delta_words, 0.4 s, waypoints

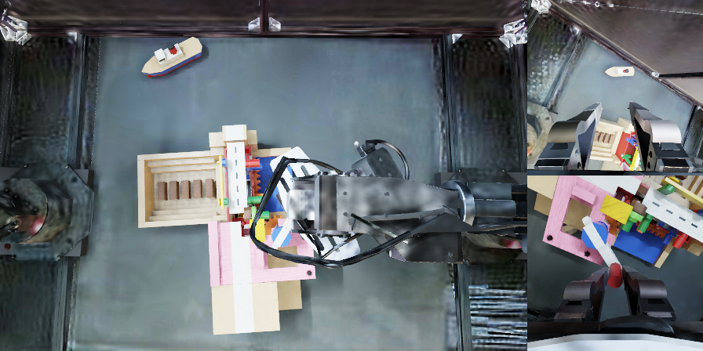R 57 476 5, 0 100 0, -48 0 88, 16. L -358 304 199, 25 86 44, 82 -43 38, 32. Camera 699, 0 99 12, 100 0 0

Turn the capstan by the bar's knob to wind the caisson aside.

R left 29 down 3 away 6 ccw 1 close 16 L right 0 tipaway 0 open 1
